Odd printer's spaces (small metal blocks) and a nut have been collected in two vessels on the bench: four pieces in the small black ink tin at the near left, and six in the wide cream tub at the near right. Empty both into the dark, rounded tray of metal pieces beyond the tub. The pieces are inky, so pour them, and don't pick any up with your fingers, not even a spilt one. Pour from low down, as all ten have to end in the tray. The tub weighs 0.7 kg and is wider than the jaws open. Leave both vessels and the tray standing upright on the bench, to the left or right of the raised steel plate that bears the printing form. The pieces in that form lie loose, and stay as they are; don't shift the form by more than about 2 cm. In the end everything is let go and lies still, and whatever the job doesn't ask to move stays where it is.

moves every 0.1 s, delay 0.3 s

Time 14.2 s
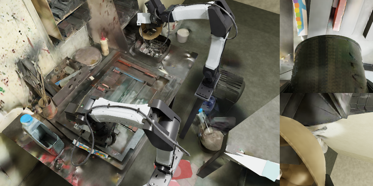C557 R517682500478550584492414550003 L466700317517599496524500597064

R526487489523512499498 L492538466500486480490
R525493491517513497498 L494542478500491484490
R523495496512513497498 L499539490500496487490
R520493499508512498498 L500535495500498491490
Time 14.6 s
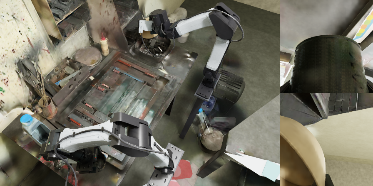C557 R518680494474525593498403526003 L458711298539592501497500600064

R516485506502511500498 L503525497500498493490
R513478511497510501498 L504518497500498494490
R512470514489511502498 L505511497500498495490
R508455518487512507498 L505507498500498496490
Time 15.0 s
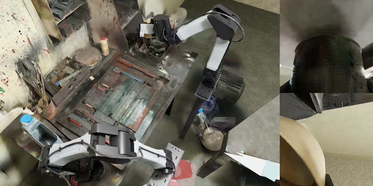C557 R521682493478524595492403522003 L457723297548588503495500600064

R510458519482515508498 L505503498500499497535
R510471518478517507498 L505502498500499497535
R514486513474518506498 L505502498500499497527
R514502511471519504498 L505502498500499497500
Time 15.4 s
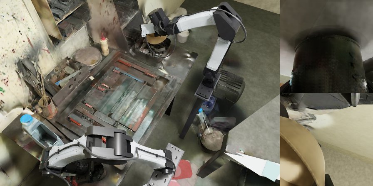C557 R526682492489558581478419555003 L457725296549587503494500600083

R519514504469519503498 L506490498500498503500
R521519500468519503498 L507478498499499510500
R524523494468519505498 L510459499498499521500
R527527490467519505498 L510440500498499530500
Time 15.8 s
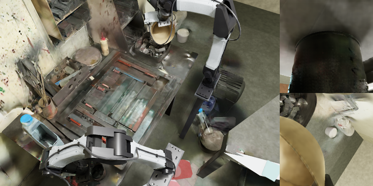C557 R534682490502584554486447584003 L457725296549587503494500600097

R532537482465518505498 L513434500498499534500
R536545475462517505498 L518438501498499533500
R538551471463516506498 L520456501498499523500
R541557464463515506498 L518470500499499516500
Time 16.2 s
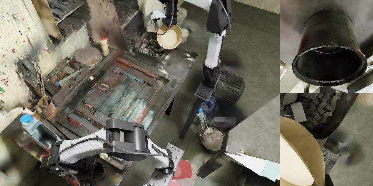C557 R547687482507599514507485599003 L458710296521598501494500600097

R535562467468512507498 L510489502500500507500
R529564472473509508498 L506500503
R520564478480505507498 L504504503
R516563481484502506498 L506505503
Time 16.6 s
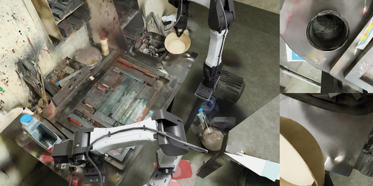C557 R561700473498597477529522593003 L461697296496600500494500600097

R512558481487500503498 L507505503
R509553483490499502498 L507505502
R506546486492498500498 L507504502
R506542486493498500498 L507504503
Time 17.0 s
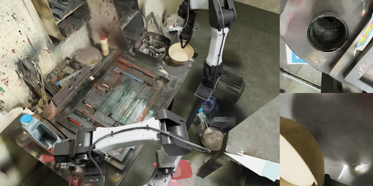C557 R567716469488593465534537587003 L461697296495600500494500600097

R507535486493498499498 L505502502
R507531486493498499498 L503500501
R510528488494497496498 L502499501
R514527490496496494498 L501498501
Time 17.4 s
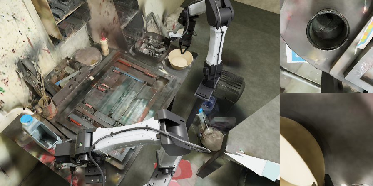C557 R567725468486592464533539586003 L462698296497600500494500600097

R514524490496496494538 L500498501
R514522489495496494538
R514522489495497494523
R514522489495497494500
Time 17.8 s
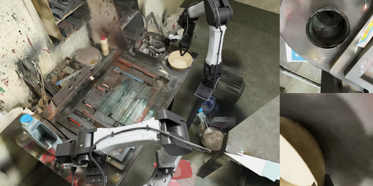C557 R567727468486592464533539586017 L463698296497600500494500600097

R514522489495497494500
R514522489495496494500
R514506497497496494500
R512486507500497495500
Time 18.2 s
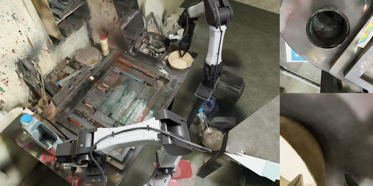C557 R567728467486592462533540586040 L463698296497600500493500600097

R511467519503498497500
R509456530506498498500
R499453529506500503500
R489454521505502508500
